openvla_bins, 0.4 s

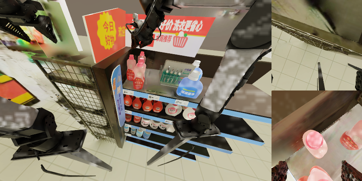R 6 -268 465, -45 21 87, 79 -37 50, 61. L -375 -204 299, -11 37 92, 99 -2 13, 94. Camera 367, 6 -76 -65

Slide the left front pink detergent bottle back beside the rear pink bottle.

128 129 128 128 128 128 167 128 128 128 128 128 128 255
